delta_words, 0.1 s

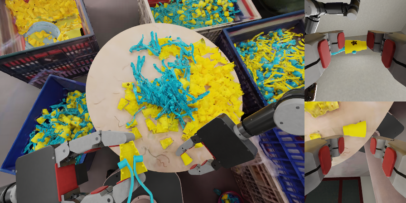R 194 633 -68, -36 85 -38, 55 -13 -83, 66. L -11 273 -24, 87 -41 28, -30 0 95, 51. Camera 668, 8 96 28, 100 -9 0

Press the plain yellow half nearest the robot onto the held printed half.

R down 1 away 1 tipaway 0 close 1 L left 1 up 2 near 1 tipaway 0 close 1
